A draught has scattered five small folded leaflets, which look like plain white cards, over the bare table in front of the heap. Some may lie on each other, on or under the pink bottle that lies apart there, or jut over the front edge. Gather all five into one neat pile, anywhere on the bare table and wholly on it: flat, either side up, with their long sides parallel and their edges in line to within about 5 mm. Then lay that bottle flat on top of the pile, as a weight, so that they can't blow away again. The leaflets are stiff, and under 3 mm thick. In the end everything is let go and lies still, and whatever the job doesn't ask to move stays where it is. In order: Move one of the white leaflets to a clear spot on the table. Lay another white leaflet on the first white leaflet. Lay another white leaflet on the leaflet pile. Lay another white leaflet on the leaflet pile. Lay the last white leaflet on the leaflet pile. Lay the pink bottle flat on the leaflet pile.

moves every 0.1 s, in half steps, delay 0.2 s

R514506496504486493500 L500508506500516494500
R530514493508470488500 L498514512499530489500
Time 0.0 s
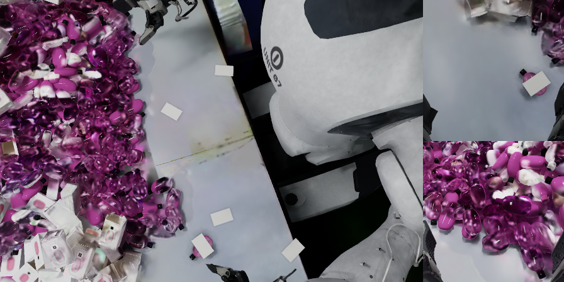C576 R444694376420527446444501583121e572676406 L497689214419558497496500600121e611675257

R534518499513466485500 L500516506496534486500
R534522501515466486500e471452598 L499518508496534486500
R535520497516464489460e465442604 L499518510496536486460
R537524496517464487460 L499518510496536486460
R537522496517464487460 L497518509496536488460e494454411
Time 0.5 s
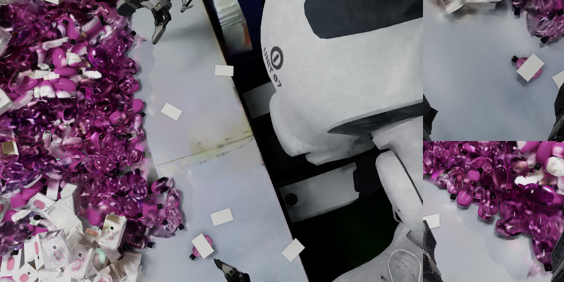C576 R451696374439539431425502566115e567670421 L497692218427566517523500597115e610672243

R535520497516464489460e452440575 L497518509494536487470e492446411
R534518499518466491472e448432573 L503522509492536485482
R539522496520464492486 L501520511492536487492
R537520496519464494500 L499518510491536489500
R535520497519464494500e439440545 L499516510491536489500e469444430
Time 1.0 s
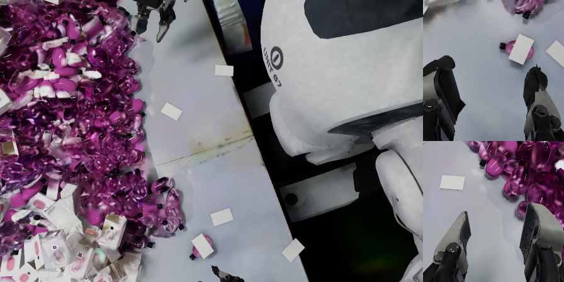C576 R460701373468554423408502540052e556656440 L496697221443574536553500585062e606662223

R535520497519464494500e435432543 L499518508491534489500e468438432
R539524498521464494500 L501520509489536488500
R537522498520464498500 L501518511489536490500
R535520497519464500500e438444521 L497516509490536492500e448374423
R535518497519464500500e432434519 L505520504486536491500e438372435
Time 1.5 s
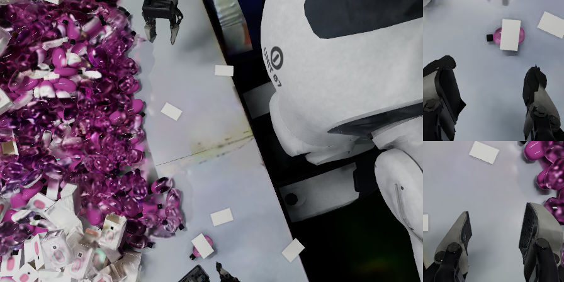C576 R469705371494568426400502509051e542643449 L496701225464582545577500563061e597649208

R539520498521464501500 L508522501484536490500
R539520496518464502500 L503518503484538492500
R537518496518464502500 L501518503483542494500e413404477
R537518498520464504500 L503518499481546494500e405400483
R537518496517462506500 L504520493477552494500e400402490
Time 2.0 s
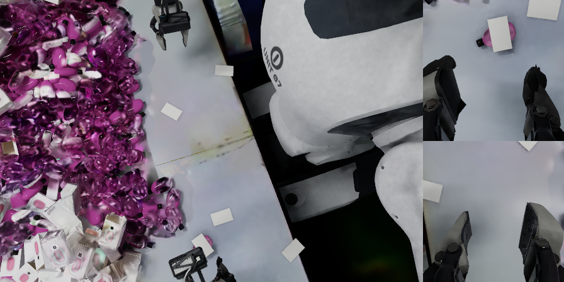C576 R477710370514579440402501478051e527631451 L496705229480586546592500540061e583627196

R538518494517462506500 L506522487473556493500e398406497
R537518496517464506500 L508520482470558494500e401414505
R537518496516464510500 L507518479470556496500e412428511
R537518496516462510500 L501514484475548498500e430450512
R536518493514462509500 L498514499483538501500
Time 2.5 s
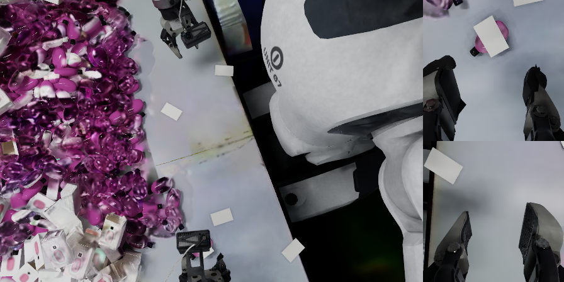C576 R485714370525588460414501449051e514624449 L496710232498592539600500506061e567615195

R535518495513464511500 L498518506487536502500
R535518495513464513500 L500518513487536502500
R535518495511464512500 L500518513489536503500e456478517
R535520495510464514500 L502518513488536504500e456470519
R535520495510464514500e439470463 L501516504485536506500
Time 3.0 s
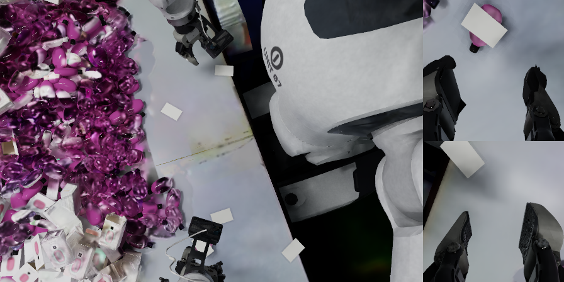C576 R493719369525595479435501424051e504621445 L496715232507597523595500470061e554609198

R538518494508462513500e430464451 L501516509488536504500
R530518499509462518500 L501516511490536505500
R532520498507464517500 L499518510489536507500e461474523
R537520496506464515500e434486433 L501518511489536507500e460470525
R537520498506464515500e431486422 L501516504489536509500
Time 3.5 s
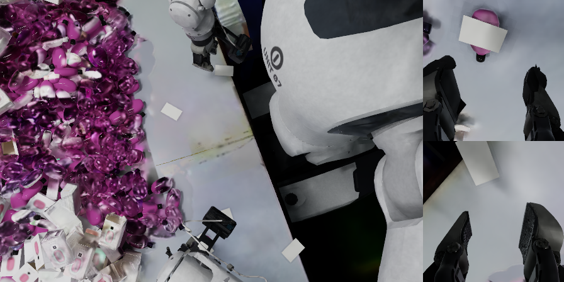C576 R500724367514599493461499408051e490616435 L495719235507599510581500441061e545605202

R531518502506464515500 L503516505491532508500
R525514500504476508500 L503512505494520504500
R522512499501488503500e468500451 L500510506497512503500e480490515
R516512497499492504500e470496452 L501512504499508502500e480490515
R514510503503490503500 L501510503497506501500
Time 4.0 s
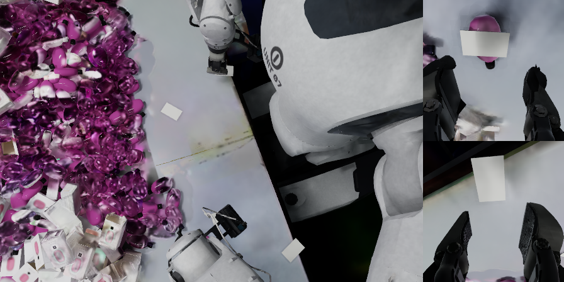C576 R507728367503600499486499401051e478616421 L495723236502600502563500422061e539601206

R513508500501492503500 L500510500497506501500
R511508497 L501510503497506501500
R511508497499496502500e484502465 L503512503500504500500
R511508497501494503500e480500458 L501512503499506502500
R508506503502494501500 L502508501e488496511
